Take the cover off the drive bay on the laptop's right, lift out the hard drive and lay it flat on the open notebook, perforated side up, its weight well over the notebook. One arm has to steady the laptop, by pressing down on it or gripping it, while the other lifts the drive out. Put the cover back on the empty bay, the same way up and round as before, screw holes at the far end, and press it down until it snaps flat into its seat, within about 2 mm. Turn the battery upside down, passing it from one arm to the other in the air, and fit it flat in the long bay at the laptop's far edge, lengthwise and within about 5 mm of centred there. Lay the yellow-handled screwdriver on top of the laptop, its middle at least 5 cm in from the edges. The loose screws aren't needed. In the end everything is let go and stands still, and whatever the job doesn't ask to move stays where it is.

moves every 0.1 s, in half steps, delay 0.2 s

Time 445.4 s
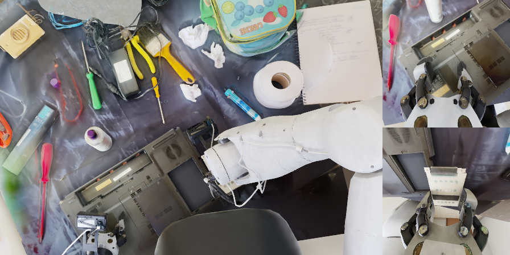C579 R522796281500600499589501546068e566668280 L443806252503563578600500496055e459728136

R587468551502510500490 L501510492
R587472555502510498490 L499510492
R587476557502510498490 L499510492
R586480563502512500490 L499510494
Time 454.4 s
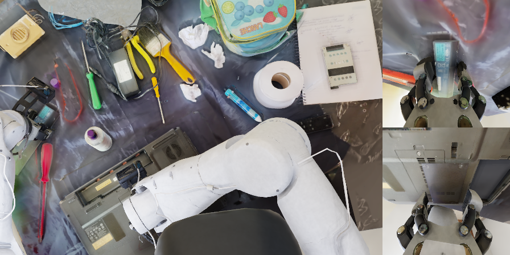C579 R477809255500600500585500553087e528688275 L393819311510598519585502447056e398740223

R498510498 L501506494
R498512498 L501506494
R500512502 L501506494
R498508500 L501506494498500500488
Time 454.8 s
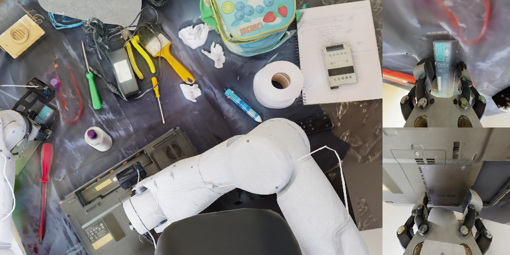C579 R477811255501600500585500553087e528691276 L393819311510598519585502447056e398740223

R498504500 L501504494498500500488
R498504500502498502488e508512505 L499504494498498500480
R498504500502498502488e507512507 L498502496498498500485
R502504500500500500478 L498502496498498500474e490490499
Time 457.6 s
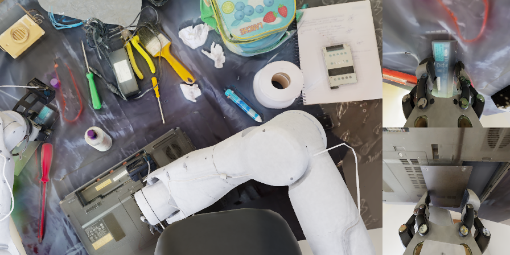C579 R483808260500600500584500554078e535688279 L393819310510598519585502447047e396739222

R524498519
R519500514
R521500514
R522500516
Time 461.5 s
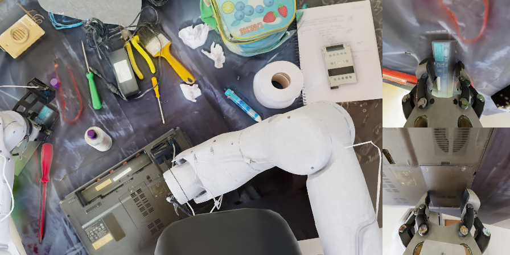C579 R496811270500600500585500553079e544685282 L393819310510598519585502447047e396738222

R502480500 L503484510
R500484500500500500487 L508482517
R500494502502500500487 L510480521
R502500500500500500478 L514480525
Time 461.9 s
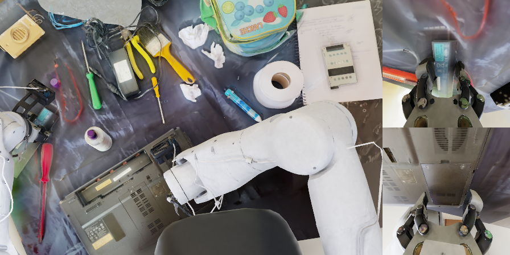C579 R497810270500600500585500553087e544684282 L393819309509598517585502447047e396738222

R500500500500500500484 L514480525
R500504500500500500491 L512480523
R500508502 L510482521
R500512500 L510482521
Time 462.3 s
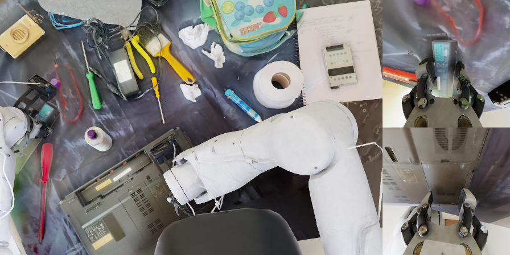C579 R497809270500600500585500553063e545684282 L394816312509598517585502447047e397738224

R500512500 L510482521
R500508498 L510484519
R500506500 L510486517e495488512
R500506500 L510486517e495486512
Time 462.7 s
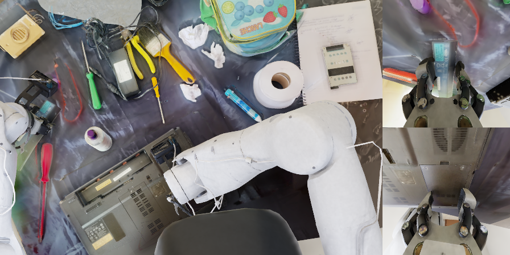C579 R497811270500600500585500553063e544685282 L395815313509598517585502447047e397738226

R500506500 L504484517
R500506500 L503486514
R500506498 L501490510
R500506498 L503492510
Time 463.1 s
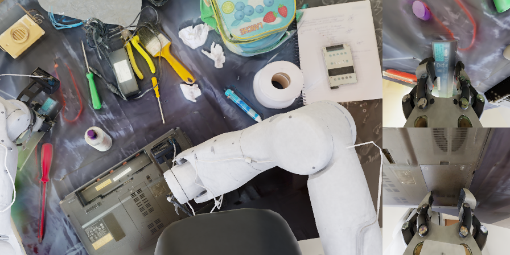C579 R497811270500600500585500552063e544685282 L397814315509598518585502447047e397736227

R500506500 L503490510
R500506500 L503490510
R500506498 L503492508
R500506498 L503494506
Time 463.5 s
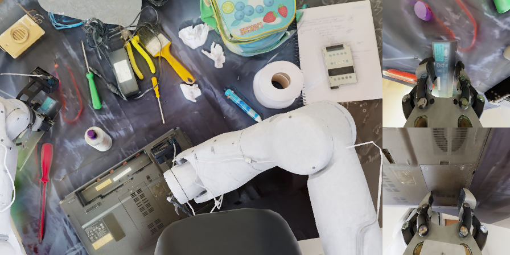C579 R497811270500600500585500552063e544685282 L396813315509598518585502447047e397736227

R500506500 L504496504
R500506500
R500506498
R500506498
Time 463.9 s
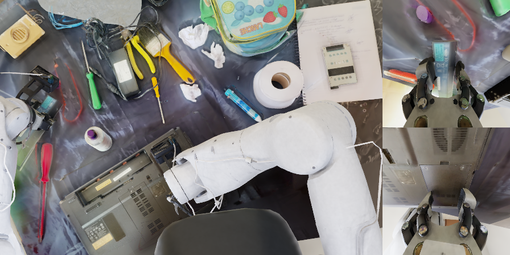C579 R497811270500600500585500552063e545684282 L397813316509598518585502447047e397736228

R500506500
R500506500
R500494498 L500486502
R500482498 L502472502
R500474500 L501450514501496494490
R500472502 L504436524503492488490
R500480502 L498452522503492492490
R498478504500502502505 L500456524503488486490
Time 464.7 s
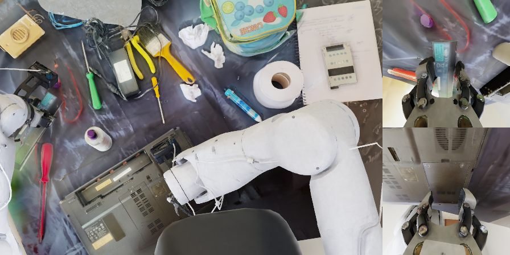C579 R497807270500600500585500553063e546682282 L399804319514597519586498449047e396734229

R497472508499502506505 L505450533504484476490e490472517
R497480508 L499462528506488484490e489472513
R490474517499504514500 L496464524503488486490
R481462524495508526500 L507456527503484474490
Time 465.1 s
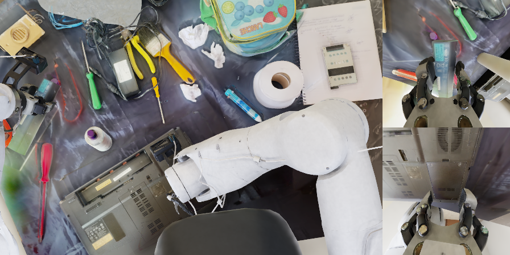C579 R496802271497600500585502552067e550678282 L400795325524594525589489456047e395731232

R480452540497512532500 L515440536503482468490
R478450542494514536500e572478501 L517440532501484470490
R477450544494514538500 L526446525501486468490e496478516
R481452548496514536500 L530448521499486468490e493478511
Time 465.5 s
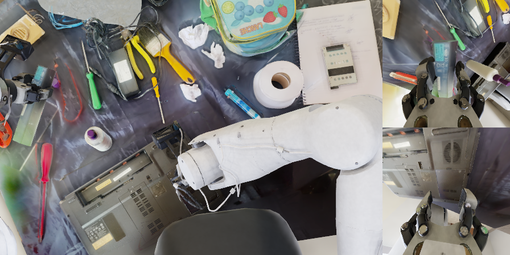C579 R492795276479598497586520547067e559675283 L403786329538588529589473464047e395728234

R479452546494514536500 L527456511495488471490
R479452544494512536500 L536456506495490469490
R479450544494512536500 L542454506495490465490
R479452544494514536500 L542456504495490465490
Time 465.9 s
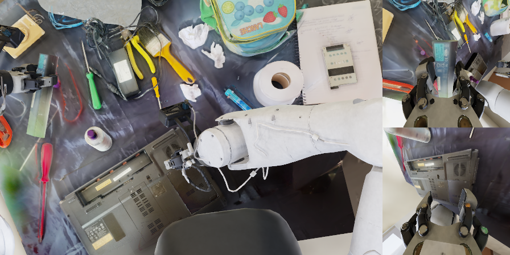C579 R487785285453588497581545538067e574674282 L410775333555577532583452472047e395725237

R477452544494514536500 L542460502495492465490e492492495
R477452546494514536500 L544460502495492465490e491492493
R477452546494514536500 L538464500493492471490
R477454546494514536500 L542460500493492469490
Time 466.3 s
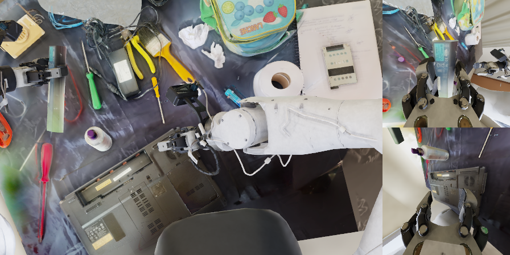C579 R481774293431573499569566529067e585678281 L421765335572561534569431478047e396725237

R477454544494514538500 L544458502495492465490
R479452544494514538500 L546458503495492465490
R479454544494514536500 L546460503495492465490e495508485
R479454546494512536500 L546458503495492465490e493508485
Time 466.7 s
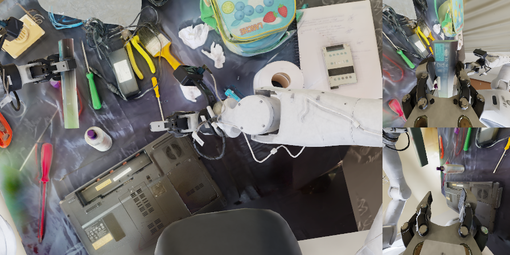C579 R476762303413548504548586519067e592685281 L430754336583542537549414486047e395727235

R479454544494512536500 L542468498493492469490
R479456544494514536500 L544464498493492467490
R477454544492514537500 L544460502495494467490
R477456544492512535500 L544460502495494469490
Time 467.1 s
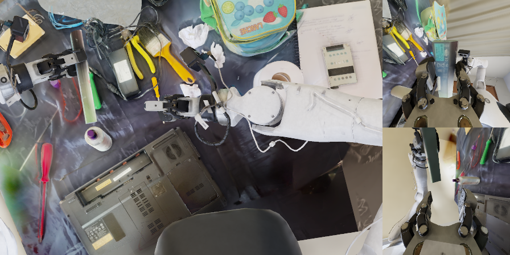C579 R472753311404527510528595513067e594692281 L439746336588524542530405491047e396730233

R476458542495512534500 L534470501496494476490
R472456539495512534500 L526478499498496480490
R455470532496508524500 L512490499497498490490
R443482524499504514500 L504498498
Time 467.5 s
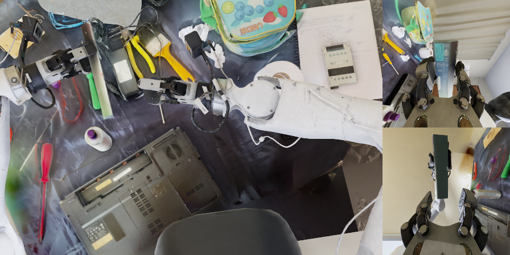C579 R467742321402502519503600508067e591699282 L446738337589507545511401494047e398734231

R450488513499500508500
R459494510
R461498506
R463498504
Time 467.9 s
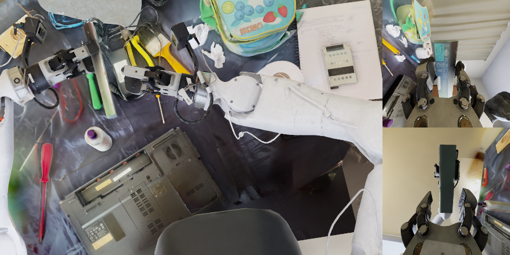C579 R458739325403493521494600506067e583704284 L447738337589505545508400495047e398735230

R471500505
R478500504
R482500500 Le492492497
R484500500 Le492492497
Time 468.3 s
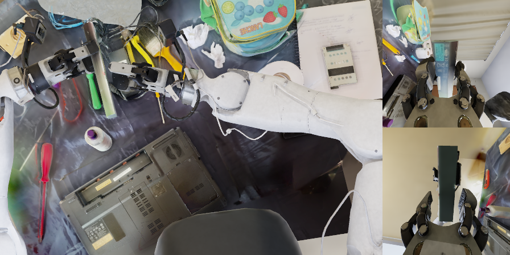C579 R452738327403492521494600506067e578705285 L447738337589505546508400495047e398735230

R484500500
R484500500
R484500500
R488500501
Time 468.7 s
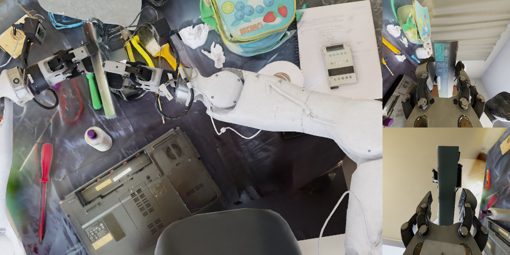C579 R449738327403493521494600506067e575706286 L447738337589506546508400496047e397734230

R494500499
hold
hold
hold
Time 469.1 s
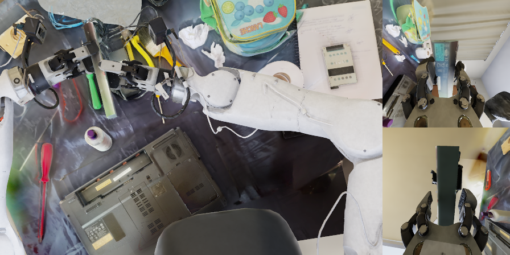C579 R447738328403492521494600506067e574706286 L447738337589505545508400496047e397734230

R496500498500500500489
R494500497500500500489
R494500499500500500475
R498500500500500500480
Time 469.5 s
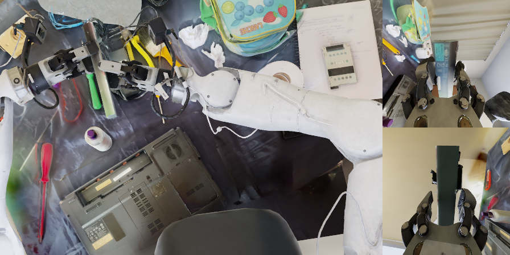C579 R447738327403492521494600506058e574706286 L447738337589505546508400496047e397734230

R500500500500500500488
R500500500500500500490
R500500500500500500490
R500500500500500500490
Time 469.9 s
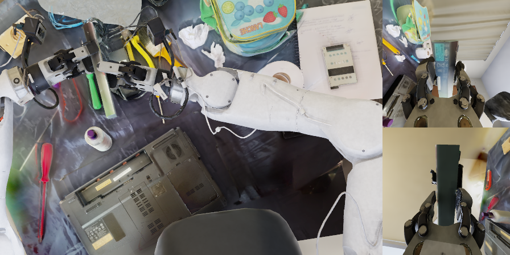C579 R447738327403493521494600506048e573706286 L447738337589505546508400496047e397734230

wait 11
L500500500500500500521
L500500500500500500521
L500500500500500500517
L500504498
L500504498
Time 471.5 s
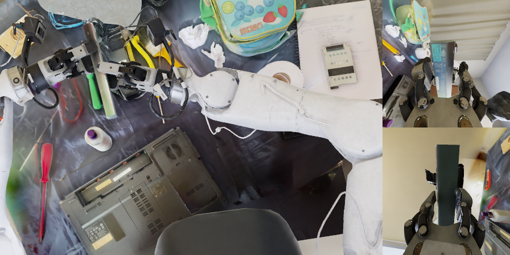C579 R447738327403493521494600506048e573706286 L447737337589505546508400495064e397734230

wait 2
L471502489
L444500478
L449500483
L455508510
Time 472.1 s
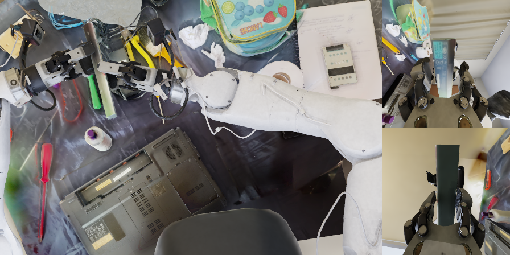C579 R447738327403493521494600506048e573706286 L442737335589505545508400495066e396733230

L447512529
L448510533
R498516476511490493490 L474504519
R499530452521478488490 L495502508
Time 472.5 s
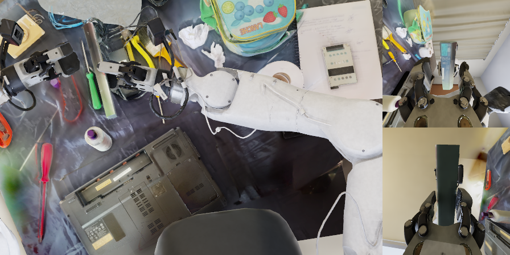C579 R447738327403493521494600506048e573706286 L433739337589505545508400495066e396731232

R500540442524474484490
R500540444524474484490 Le492490499
R500540444526474484490 Le490488499
R500540444526476484490 L500504498
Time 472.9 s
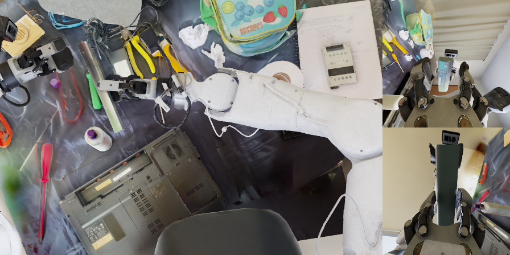C579 R446744316400500503501597522048e572704286 L432738339589504546507400495066e397729235

R500540444526476484490
R498538441526474484490
R498538441524474484490
R500538442523474486490
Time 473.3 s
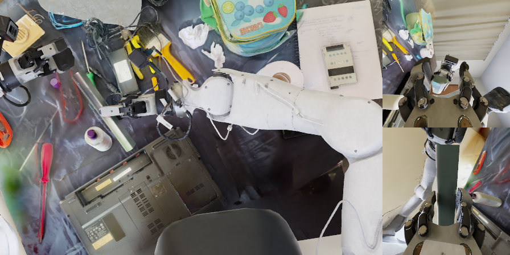C579 R446752304402512486505591541048e569701287 L431739339589505546508400495066e396728235

R500540442525474486490
R500540442526474484490 Le492488499
R500538442524474484490 Le490486499
R500538444524474484490e476486500
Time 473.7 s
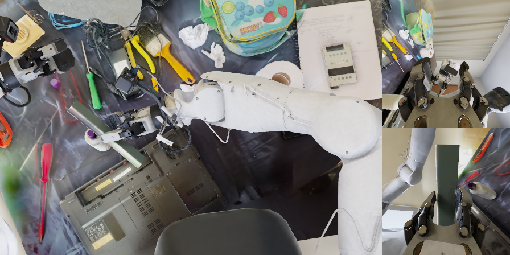C579 R446760292408526471504581558048e565697287 L432739339589504546507400495066e395728235

R499540446526474484490
R497538447525476486490
R499538452527476487490
R500540458527476487490
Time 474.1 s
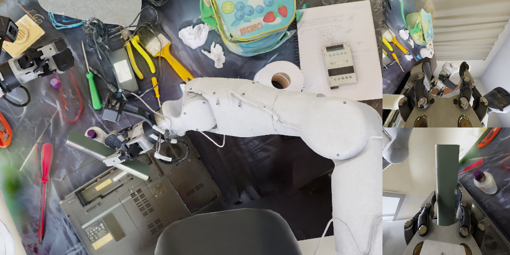C579 R446768281418541461500568573048e559694286 L432739339589505546508400495066e395727234

R497538466527476487490
R497540470527476489490
R498540476529478491490
R498540482529478491490 Le492488501
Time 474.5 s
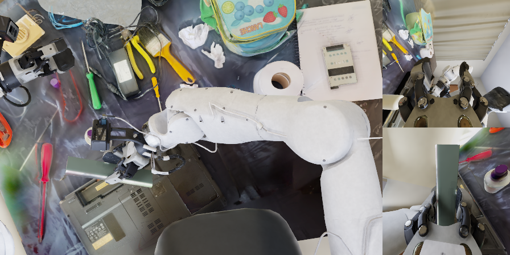C579 R446775274429555457492555583048e552691285 L432739339589505546508400495066e394726234

R497538486529478491490 Le492486501
R497540490531478491490 L500504500
R496540498531478493490
R494538501531478493490
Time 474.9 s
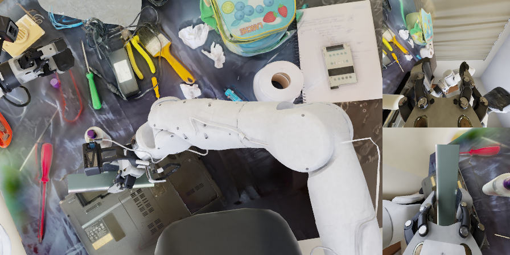C579 R446784269441570459478535591048e543689282 L432739339589506545508400496066e394725234

R495538506531478495490e477514492
R495538506531478495490e482518494
R491538505528480497490
R492538503530478497490
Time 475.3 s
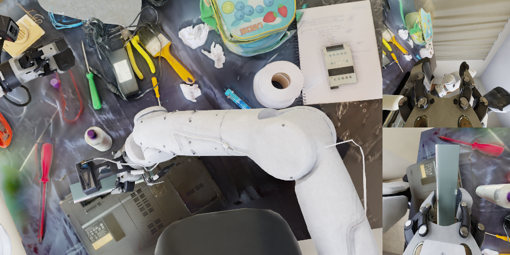C579 R446792270451581467463515592048e536689280 L432739339589505545508400495066e394725235

R493538505529480495490
R495532506522484496490e490526497
R495524508516490498490e506534505
R494518503506498501490 Le494488499
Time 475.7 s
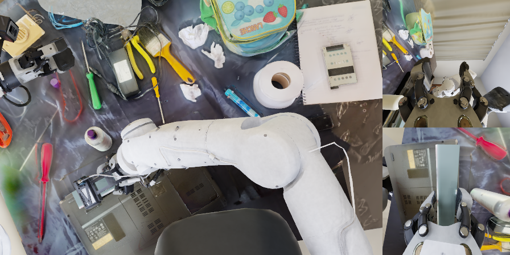C579 R445798271457587476451500587048e532691278 L432739339589505545508400495066e393725235

R493516505 Le492488499
R495516508 L500504498
R495516508e510534505
R495514506502498500490e513538507
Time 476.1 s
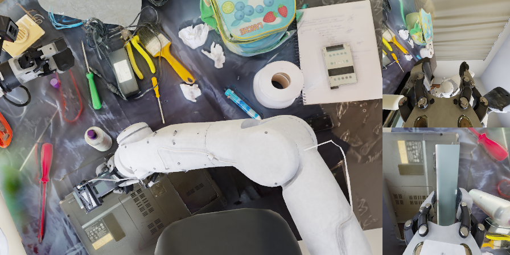C579 R444801272459589479448495585048e532696278 L432739339589505546508400495066e393724235

R493512505
R496510504
R498506504
R500504500e506512503
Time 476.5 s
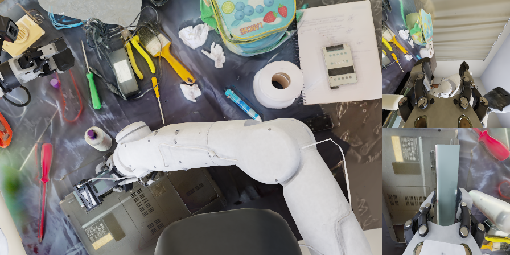C579 R443804273459589480447495585048e534701279 L432739339589505546508400496066e393724234

Re506510503
hold
hold
hold
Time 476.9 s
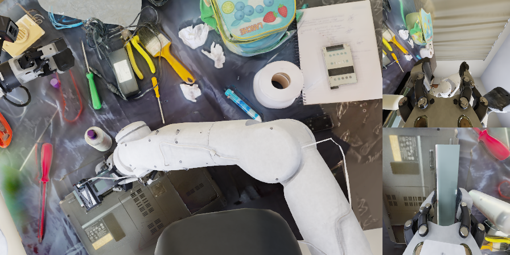C579 R443804273459589480447495585048e534702279 L432739339589505546508400495066e392723234

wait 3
R502504500
R504510500
R504514500
R504514500e510526503
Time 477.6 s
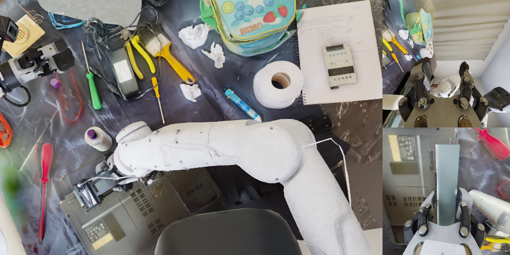C579 R443805273459589480447495585048e534703279 L432739339589505546508400495066e392723234

R502510502e512526503
R498510498
R498512498
R500510498
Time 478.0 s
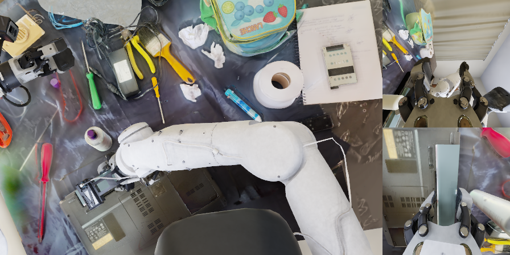C579 R444807273459589480447494585048e536706279 L432739339589505546508400495066e392723234

R500506496
Re506512501
Re506512501
hold
